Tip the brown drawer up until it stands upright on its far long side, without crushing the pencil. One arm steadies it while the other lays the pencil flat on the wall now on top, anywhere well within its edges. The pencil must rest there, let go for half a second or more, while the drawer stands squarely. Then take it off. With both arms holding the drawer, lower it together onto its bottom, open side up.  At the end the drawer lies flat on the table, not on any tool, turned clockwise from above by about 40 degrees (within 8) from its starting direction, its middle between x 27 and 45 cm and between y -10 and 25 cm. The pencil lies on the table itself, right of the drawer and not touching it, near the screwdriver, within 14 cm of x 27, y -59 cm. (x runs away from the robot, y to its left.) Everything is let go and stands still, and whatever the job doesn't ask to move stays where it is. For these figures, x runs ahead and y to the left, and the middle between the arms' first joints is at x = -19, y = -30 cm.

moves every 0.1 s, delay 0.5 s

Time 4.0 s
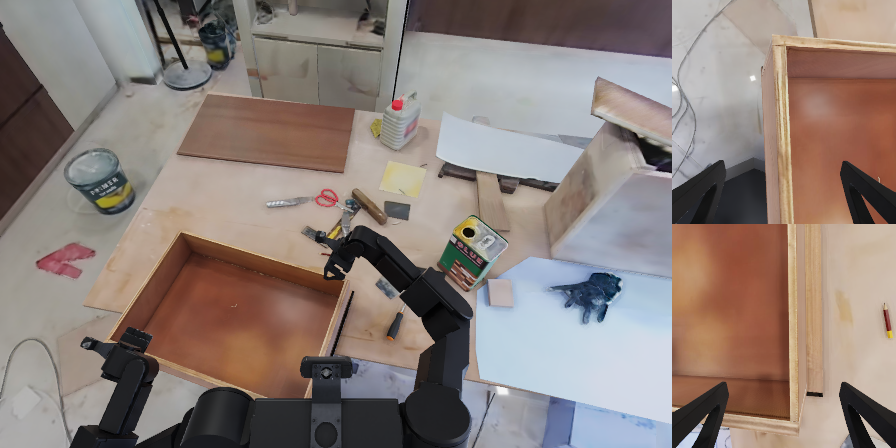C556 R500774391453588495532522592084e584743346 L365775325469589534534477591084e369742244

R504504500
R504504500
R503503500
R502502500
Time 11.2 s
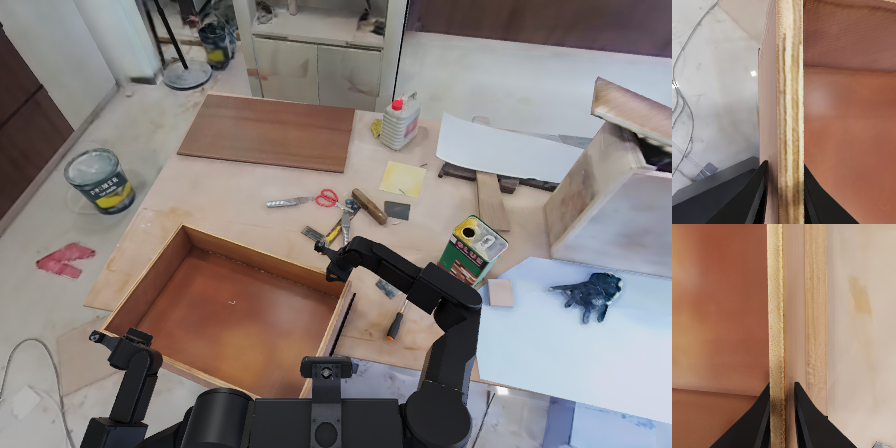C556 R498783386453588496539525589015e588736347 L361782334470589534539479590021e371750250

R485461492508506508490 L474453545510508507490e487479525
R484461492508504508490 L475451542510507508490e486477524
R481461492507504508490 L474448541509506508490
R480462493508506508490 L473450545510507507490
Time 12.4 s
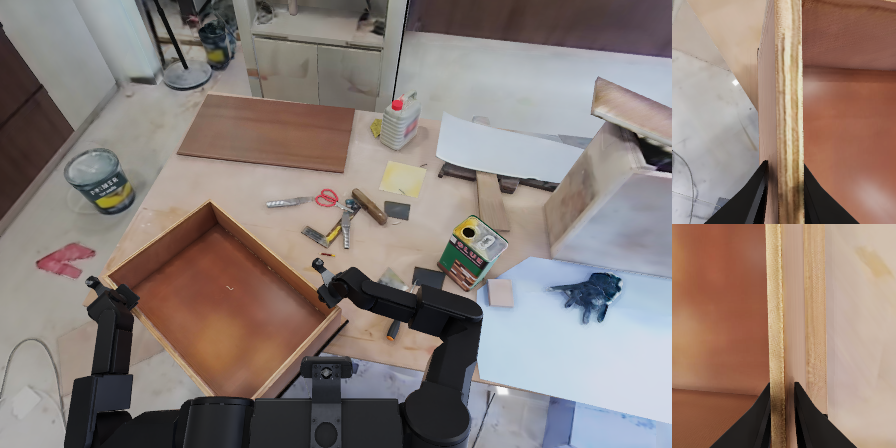C556 R493783370455588513567524570015e588744343 L346782368484589544568478570021e366744272

R483473503508498508490 L481458519510499505490
R486480504508497507490 L484465515510498505490
R488484505507497506490 L487475512509498503490
R490486508505498505490 L489482511508498502490
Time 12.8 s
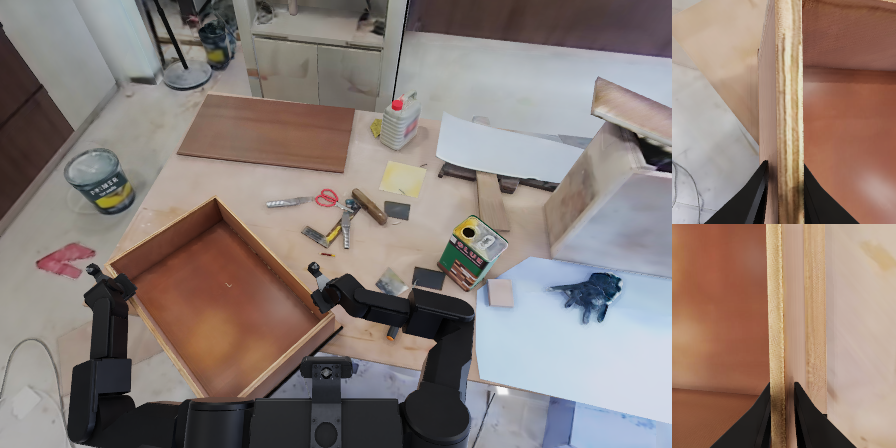C556 R489783367456589516572524565015e584747344 L343782376487589544573478565021e366743279

R490487508504499505490 L489484510507498501490
R491486508504499504490 L490483510506498501490
R491484507504499504490 L490479509506498502490
R493485508504499504490 L492477509506498502490
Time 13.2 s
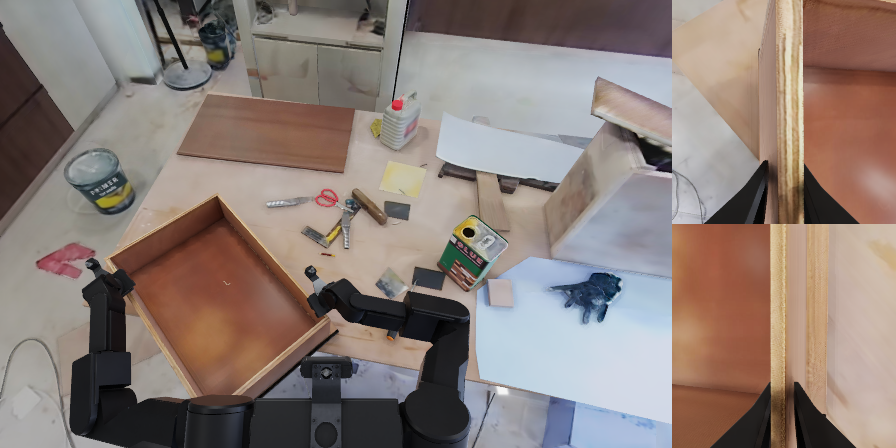C556 R486786365456588517572524565015e582749343 L341784379487588546575478563021e367743283

R494486508504500504490 L493476509506499502490
R495489507503500503490 L494480508505499501490
R496491507503500502490 L495483506504499501490
R497493506502500502490 L495486505504498501490
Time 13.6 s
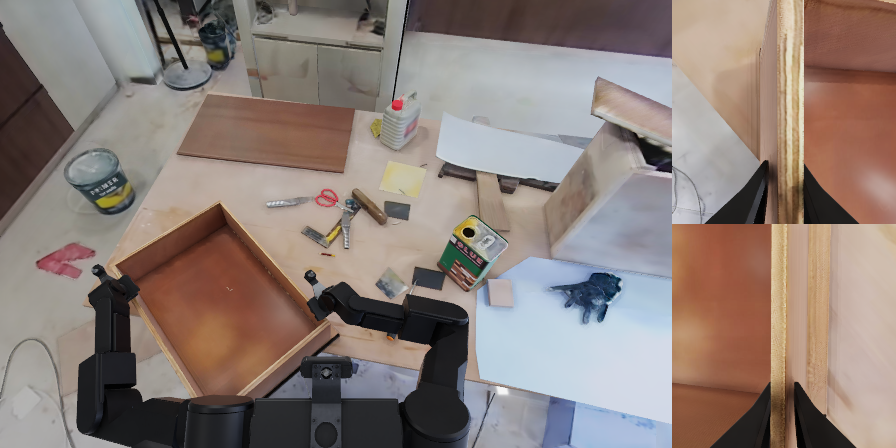C556 R486791364457589514572525565015e582751343 L341792378488589543574479564021e368745283

R497494505 L496488505503498500490
R497495504 L497490504
R498495505502500501490 L498493504502499500490
R499496505 L499496503
R499496505 L498496502
R499495505502500501516 L497495502501499500514
R499495506502500501516 L497495501501498500511
R498495506502500501513 L497495502501498500510
R499495505 L498496502
R500495505 L498497502
R500497504 L499498501
R501498503
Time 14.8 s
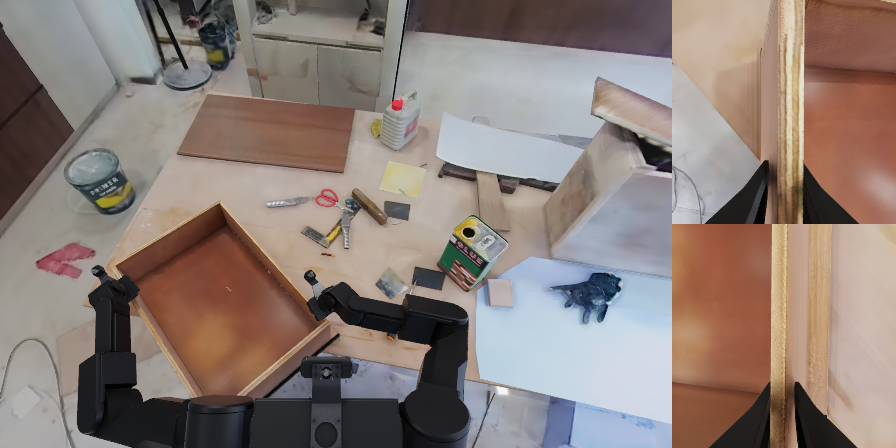C556 R486791364456589515572525565028e581751343 L340792378488589543573478564030e368745283

R501499502500500500536 L500499500501500500535
R501499501500500500536 L500500500500500500535
R501500501500500500522 L500501499500500500522
L500502499
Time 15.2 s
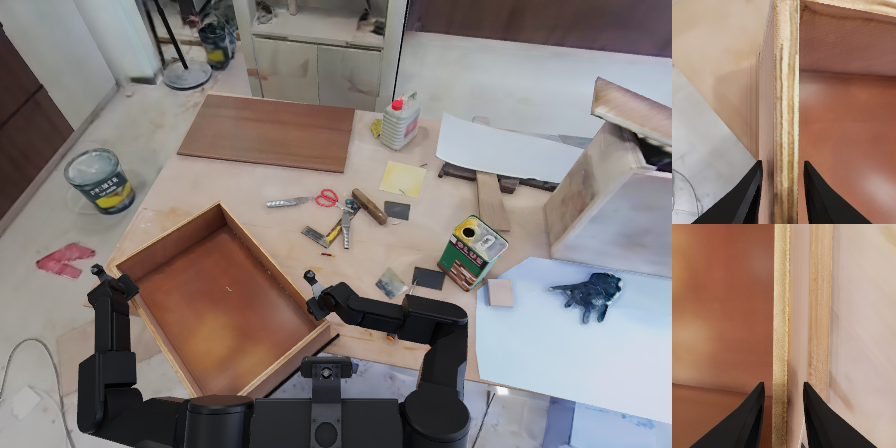C556 R486791364456589515572525565029e581751343 L340791379488589544573478564030e368745284

L501502499
hold
hold
hold
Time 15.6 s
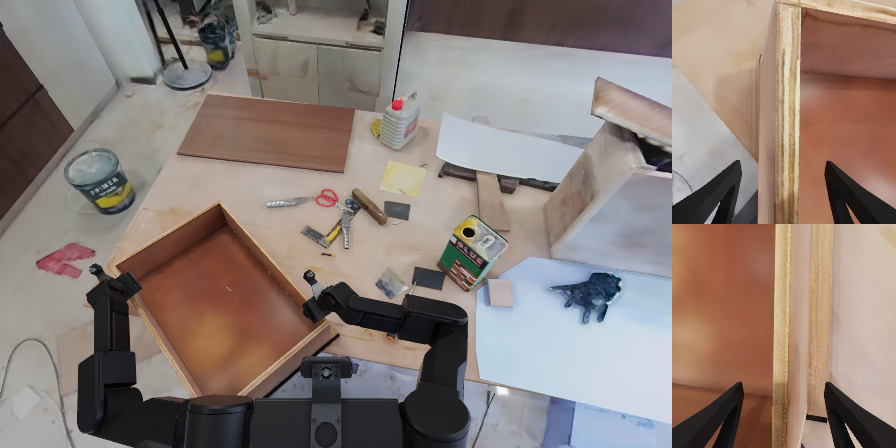C556 R486791364456589515572525565062e581751343 L340790379488589545573477565063e368745284

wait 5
R494501507500501502486 L507501493501500502486
R488501513499501503486 L513502486502499504486
R485502515498502503492 L520503482503501505493
R482502514499501504500 L522498485504502504500
R483503514499501504500 L523498486504502504500
R485504515499502503500 L524500487504501504500
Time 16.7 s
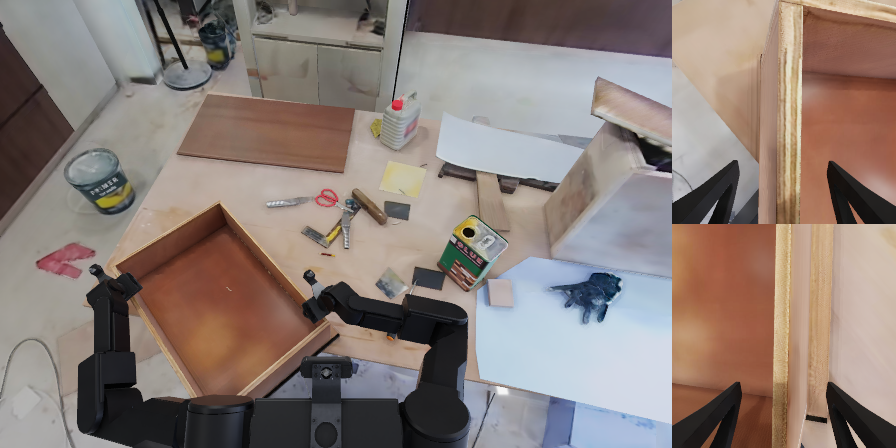C556 R486791365455588515571525565060e581751343 L340790378487588545572477565061e368746282

R485503513499501503500 L523502486504501504500
R486502510498500503500 L520501489504502503500
R489502509498501502500 L516500491503501502500
R493501506 L510498496
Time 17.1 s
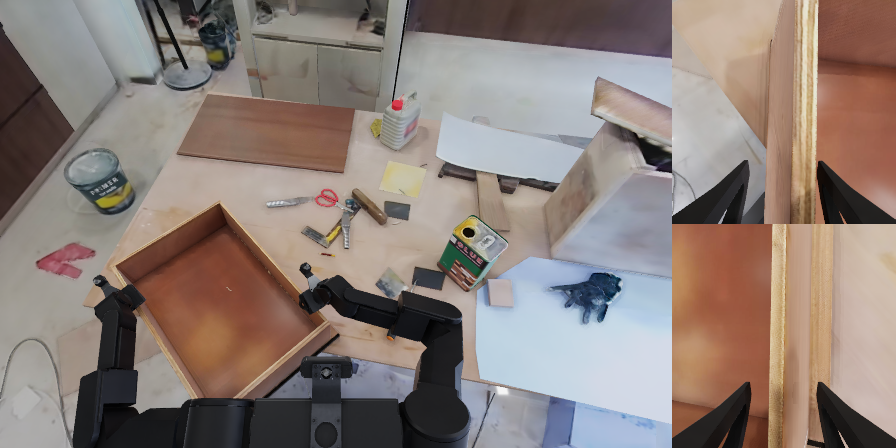C556 R480791372451586516571529564049e577752344 L345791370480585548573480566050e368748272

R493500503500500502500 L509499497501501501500
R492500502 L507499496501500502500
R492501503 L508501494
R491500502499500501500 L509502495502501501500
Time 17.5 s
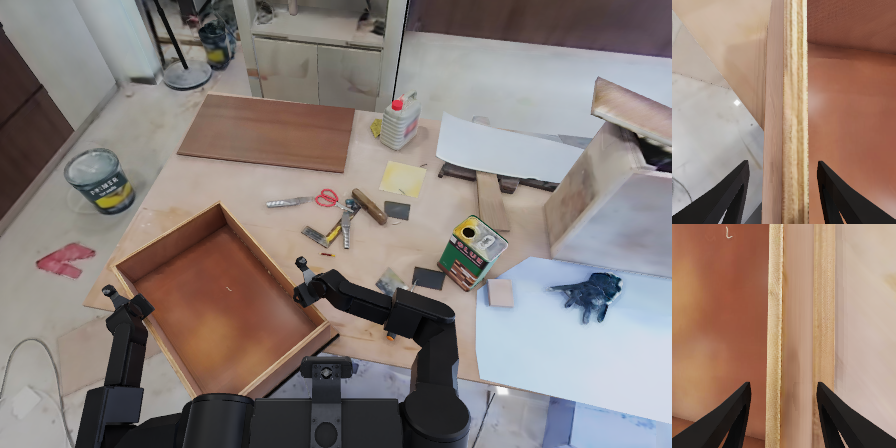C556 R476792376448584515571532563049e573753345 L351793365476583551573481565050e370751266

R492500502 L508501495
R492500503499500502500 L509501495501500501500
R494500502 L507500497
R496500500 L505499500
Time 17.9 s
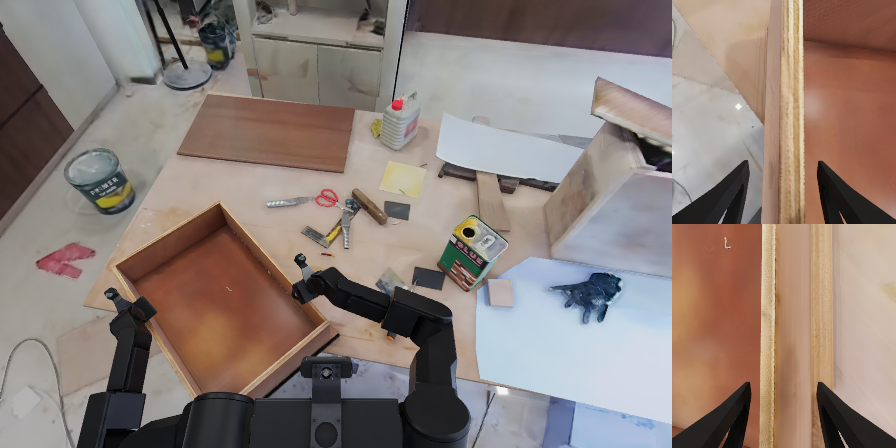C556 R474792379447583516571533563049e572753345 L353792363475581552574481565050e370752263

R497500498 L502500500
R496499497499499501460 L501500500501500500460
R496499498499499501460 L502501500501500500460
R497499499500500500465 L503501500500500500465
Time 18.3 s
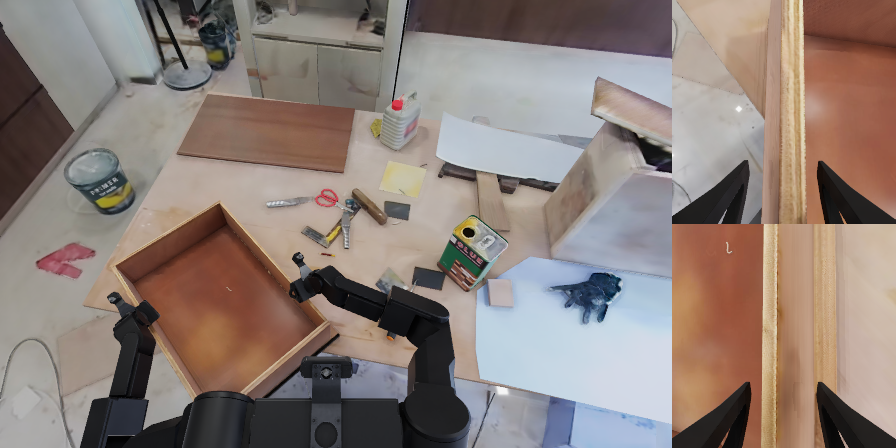C556 R472792381446583516571534562049e570753345 L356793361473580554574482565050e371753260

R499500499500500500480 L503501501500500500482
R498500499500500500480 L502500501500500500481
R498500499500500500480 L502500501500500500481
R498500499
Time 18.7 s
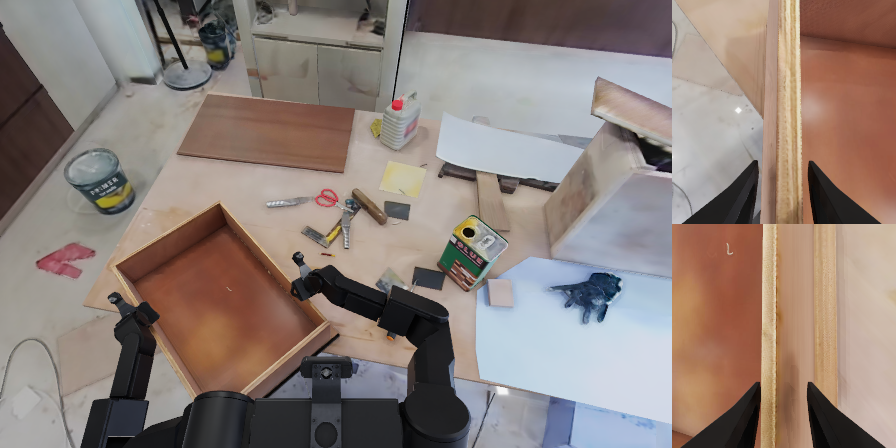C556 R472792380445582515570535562027e570753345 L356792361473580554574481565028e371753260

R498500499
R498500499
R498500499
R498500499
R498500499
R498499499
R498500499
R498500499
R498500499
R498500499
R498500499
R498500499
R497496500501499501490 L500495503502500501490
R496492502502499502490 L498490505503500502490
R492481504504499504490 L496478510506501504490
R488471507506499506490 L492465515509501506490
R488463509506499507490 L491455516510501507490
R487454509507499507490 L491446517511501507490
R488447509508499508490 L492437516511501508490
R488439508509498509490 L493428515512501509490
R489442509509498509490 L493430518513502509490
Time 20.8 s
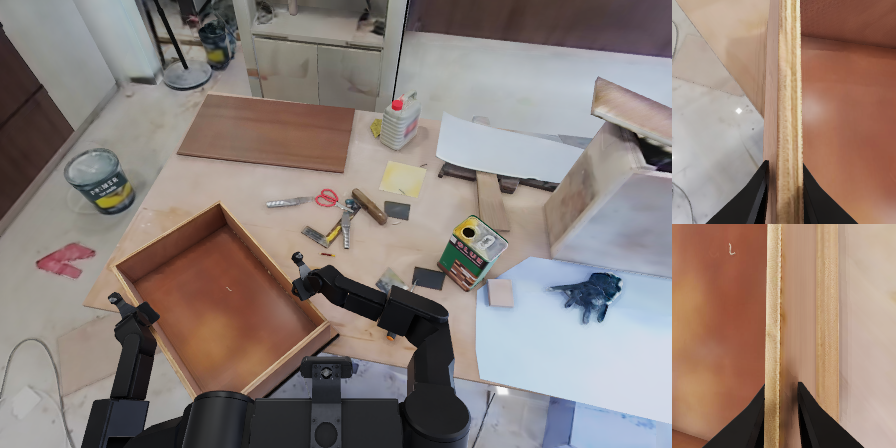C556 R471792380445582515570535562020e570753345 L356792361472579554574482565020e371753260

R489439509509498509490 L491427521514503509490
R490435509509498508490 L491425521513502508490
R490439509509497508490 L492429521513502508490
R490444510509497508490e500488506 L492432522513503509490
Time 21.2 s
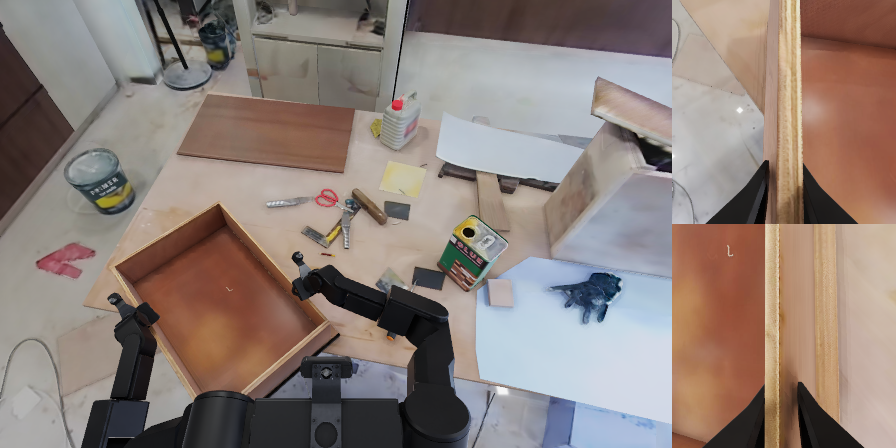C556 R472791380446583515571535561020e570753346 L356791359472580552573483566020e371753259

R490447509509498508490e500490505 L492436521513502509490
R488450507508499509490 L490439522512503508490
R486453506508500509490 L487440524513503509490
R483454506508501509490 L483441527513504508490
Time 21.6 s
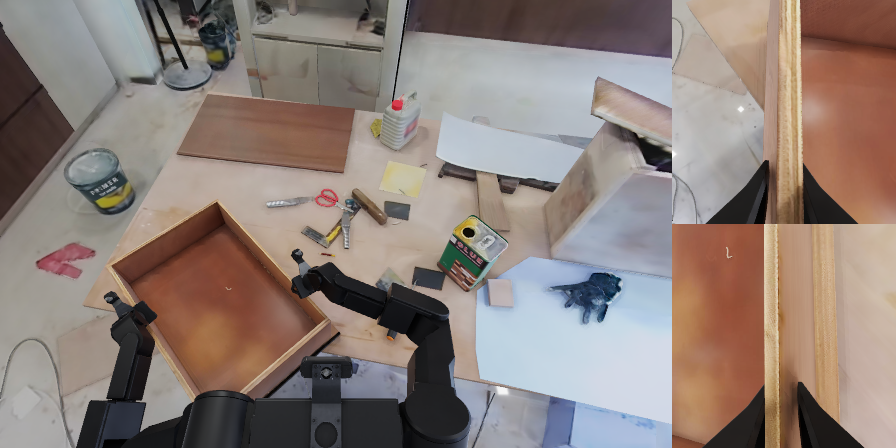C556 R472786380446582515571535562020e570751346 L356785359471580553573482566020e370751259

R479455504508501509490 L480442529512504508490
R476456502508501509490 L475441533512504508490
R474457501508502509490 L473441536512505508490
R471459501507503509490 L469442540512506508490
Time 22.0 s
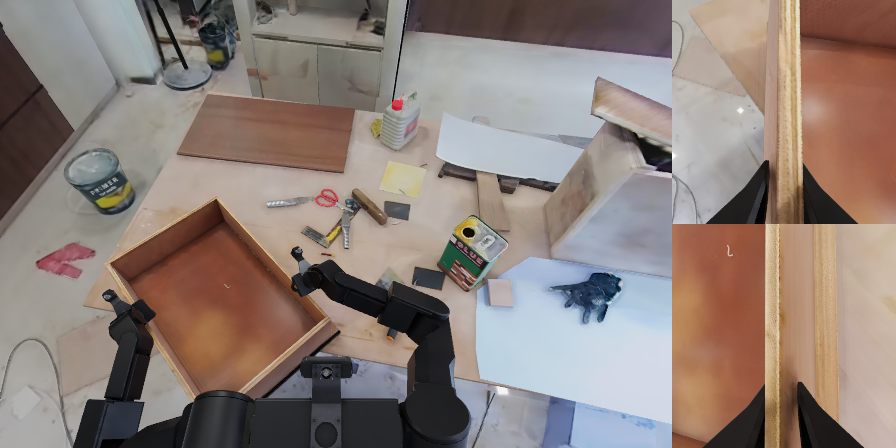C556 R472784380446583515570535562020e569751347 L356784359472580554574482565020e369749260

R468460501507503508490 L467443543511506508490
R466461504507503508490 L465443545511505507490
R472462505507500508490 L472442534511503507490e493483521
R471461506507500508490 L472441533511503506490
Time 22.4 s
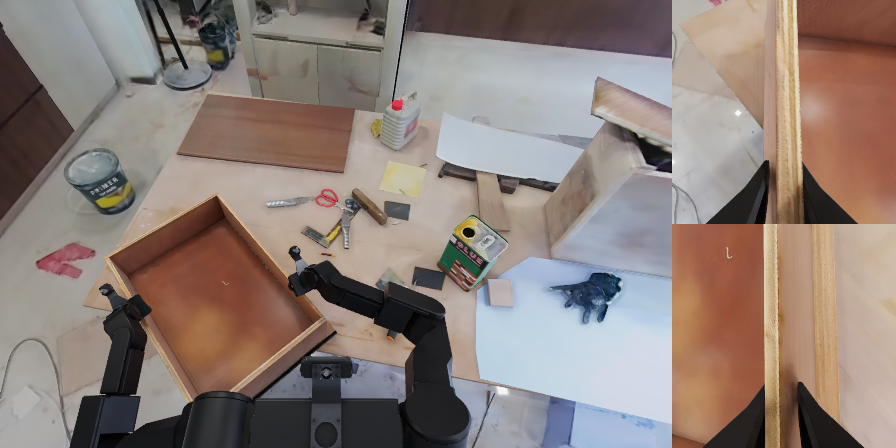C556 R469782380446582519573535558020e566751347 L353783364475579556577482561020e368748262

R476461504507499507490 L478444528511502505490
R471461508507500507490 L472443535512502505490
R467460511508501507490 L469442541512504505490
R471459509508500507490 L473440534512502505490
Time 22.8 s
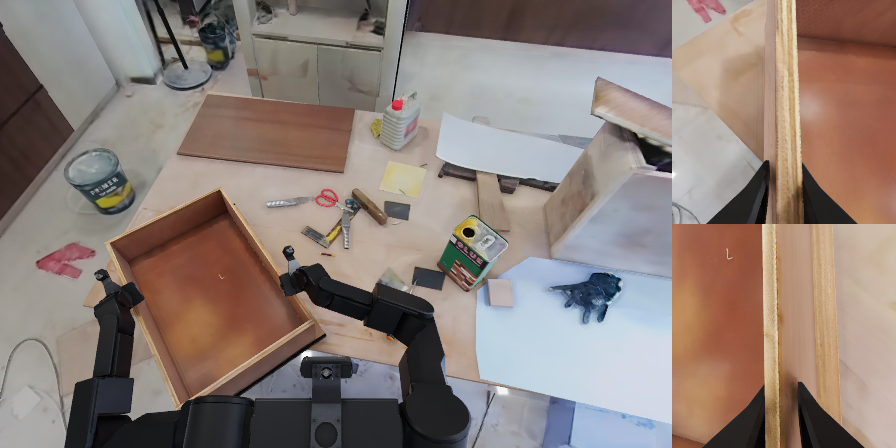C556 R462782381448582524578535551020e559752348 L345782375479578559582482554020e367745271

R475457507508498507490 L478439525513500505490
R475457510508499507490 L478444531512502504490
R468457516508501507490 L473445541512503503490
R472455514508499507490 L477442535513501503490
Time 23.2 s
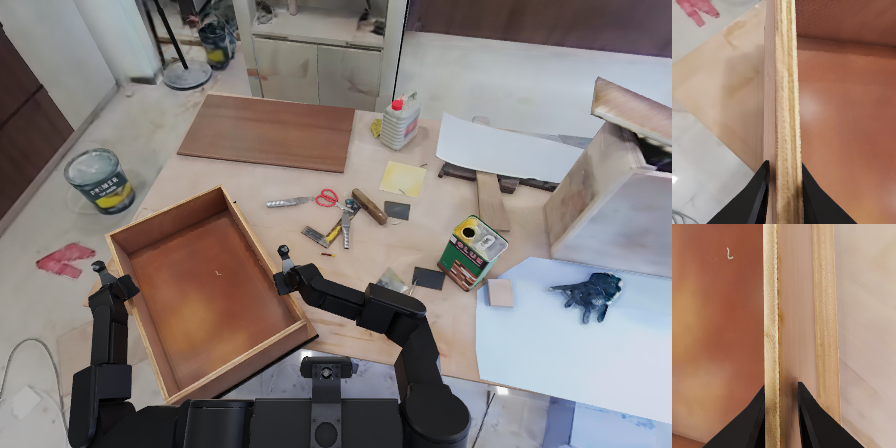C556 R458783382449582525581535548020e554752348 L341783382482579559585482550020e367744277

R473452513508499507490 L478442530513500502490
R473453514508499507490 L480445532512502502490
R472455514508500508490 L480448533513501502490
R474454514508499508490 L482448529514500501490
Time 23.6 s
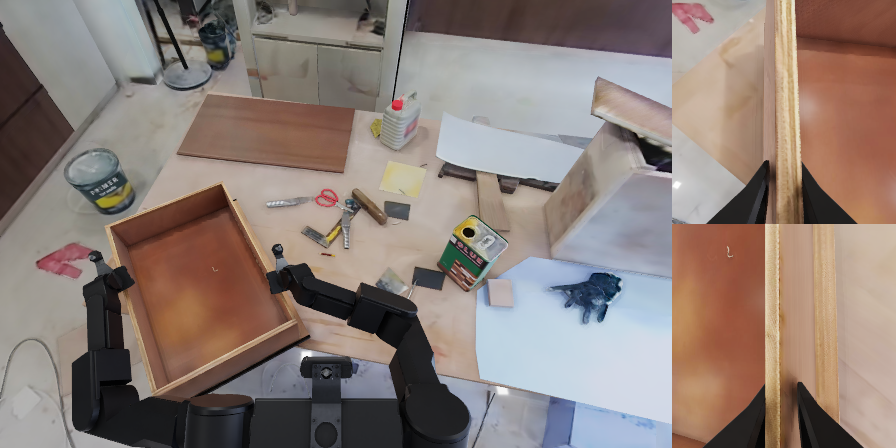C556 R453784384450582528583535544019e547752348 L335782391485579559588484545020e367742287

R478459510508498508490e490483508 L486455522513500501490
R481465508508497508490e494486507 L489461519513499501490
R484471507508497506490 L492468516511499501490
R485475506507497505490 L493473516510500501490
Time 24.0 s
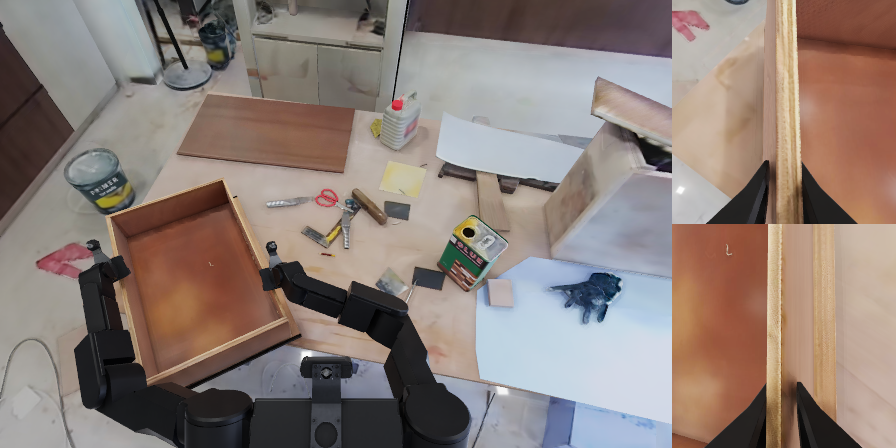C556 R449784386451582529584535542018e542751349 L332782397486579560589484543020e369740296

R485478504505497505490 L493475515508500501490
R485479502504497506490 L493475514507500501490
R486479501504497505490 L493473512507500501490
R488480500503498504490 L494475511506499500490
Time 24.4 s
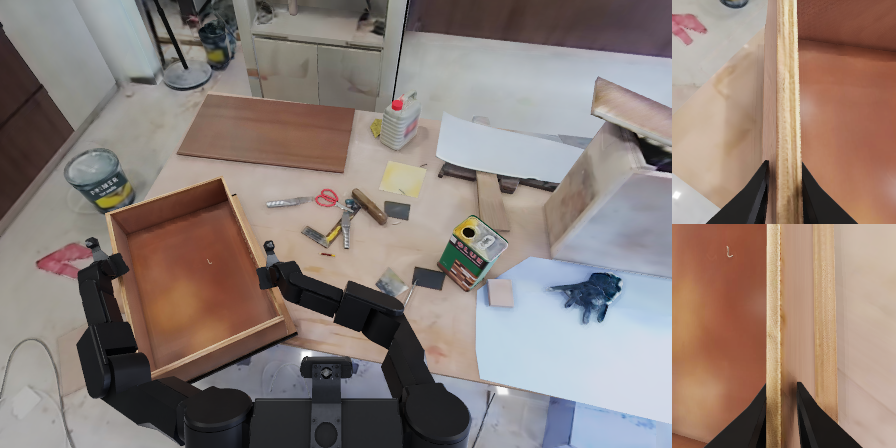C556 R446787389451582530584535541019e540751349 L329785400487578561589482542020e370739301

R489480500502498504490 L495476510506499500490
R490484499502498504490 L496480509505499500490
R492487499501499503490 L497484507504499500490
R493489498e499493504 L497486506504499500490
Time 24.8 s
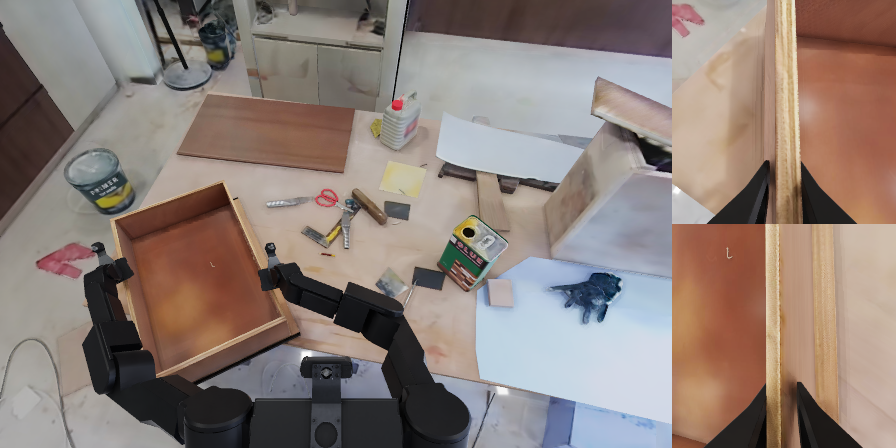C556 R447792389452583530585534541019e540752348 L330791400488580559589483542019e372741303

R493490498e499492504 L496487505503499500490
R495493498501497501490 L497490504
R495495497 L496492503502499500490
R496497497501498500490 L497495501
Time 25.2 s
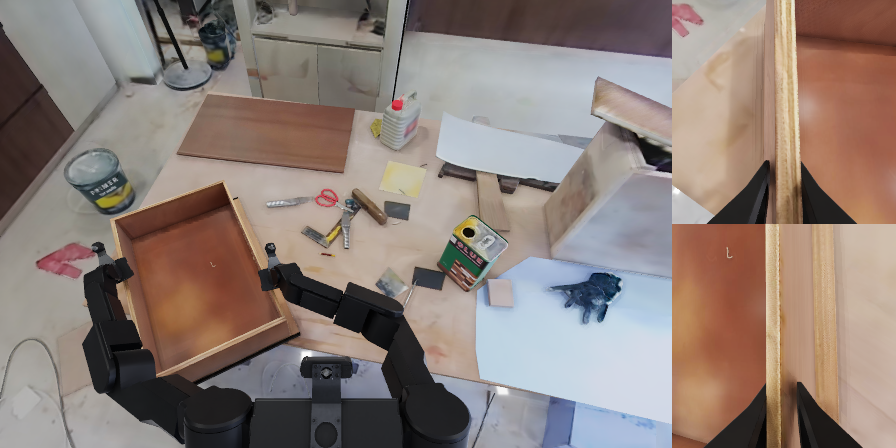C556 R447792389452583530585534541019e540752348 L330791400488580559589482542019e372740303

R497498497 L497497501501499500490
R497498498500498500514 L497497501501499500514
R497498498500498500511 L497496501501499500512
R497497497500498500509 L498496502501500500511
